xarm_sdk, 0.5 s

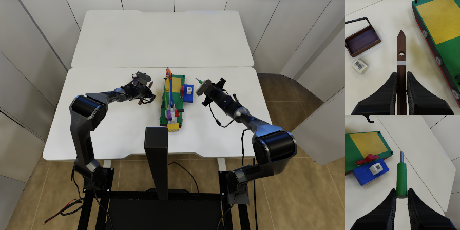R 397 -181 210, 81 23 -54, 57 -55 61, 13. L 446 127 91, 60 -18 -78, -38 -92 -8, 11. Camera -198 -17 968, 50 0 -87, 3 -100 2
right.set_servo_cartesian([396.8, -180.7, 210.4, 131.4, -35.2, 79.1])
right.set_gripper_position(114)
left.set_servo_cartesian([445.7, 127.4, 90.8, -174.3, -38.1, -25.6])
left.set_gripper_position(95)

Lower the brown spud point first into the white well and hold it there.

right.set_servo_cartesian([500.2, -197.3, 208.4, 105.1, -26.6, 95.9])
right.set_gripper_position(3)
left.set_servo_cartesian([474.7, 92.1, 218.4, -141.1, -44.6, -68.2])
left.set_gripper_position(0)
